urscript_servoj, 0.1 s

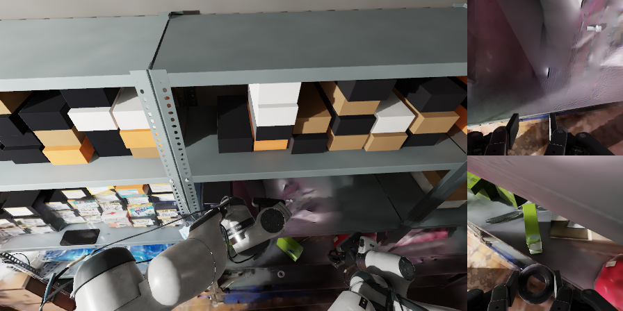R joints 54 -49 -121 -159 -68 170 -42, 356 -455 314, 45 33 -83, 59 -81 0, 46. L joints 45 -17 -99 -133 4 151 -56, 384 -128 488, 42 -3 -91, -7 -100 0, 41. Camera -104 -34 1430, 69 4 -72, 5 -100 -1
servoj([0.9394, -0.8607, -2.1055, -2.7794, -1.1782, 2.9684, -0.7381]) # right
rq_move(122) # right
servoj([0.7917, -0.3027, -1.7226, -2.3284, 0.0705, 2.6428, -0.9781]) # left
rq_move(139) # left

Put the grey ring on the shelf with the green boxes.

servoj([1.0604, -0.8668, -2.2263, -2.7276, -1.2439, 3.0426, -0.6886]) # right
rq_move(239) # right
